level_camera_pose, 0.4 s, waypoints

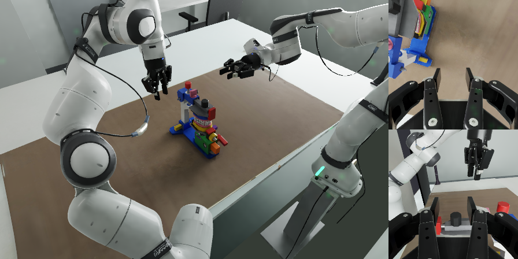R 126 507 824, -80 2 -60, -59 8 80, 43. L -123 537 729, 8 99 -11, -55 -4 -83, 45. Camera 868, 0 70 71, 100 0 0
R531627456420502440441508580043 L469634432508599489445496417045

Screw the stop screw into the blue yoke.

done
